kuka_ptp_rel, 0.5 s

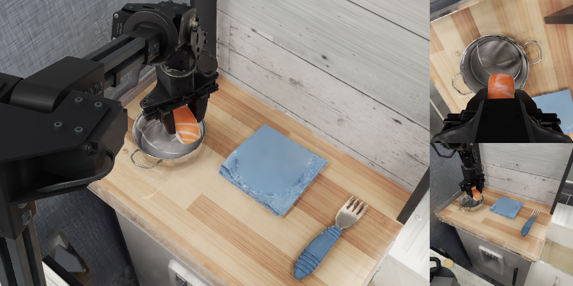R joints 23 15 14 3 60 -48, 306 129 75, -1 0 -100, 94 -34 -1, 29. Camera 21 -163 608, 44 36 -82, 64 -77 0

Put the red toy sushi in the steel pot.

PTP_REL {A1 2.11, A2 2.48, A3 -1.89, A4 -0.04, A5 -0.64, A6 2.19}
GRIP(0.0)
